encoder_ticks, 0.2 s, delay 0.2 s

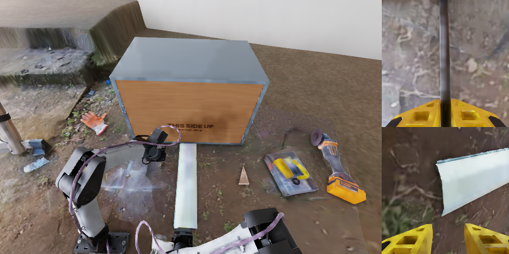R joints 106 104 73 -70 34 22, 10 -13 88, 58 0 -81, 81 -4 58, 29. L joints -29 106 69 -31 -11 -26, 376 133 48, 42 -2 -91, -3 -100 0, 9. Camera -100 -41 807, 67 1 -74, 1 -100 0
3258,3229,2877,1249,2434,2295,29,1713,3257,2835,1700,1924,1756,9

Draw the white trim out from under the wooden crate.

3240,3267,2789,1371,2463,2260,28,1716,3232,2863,1690,1921,1755,0
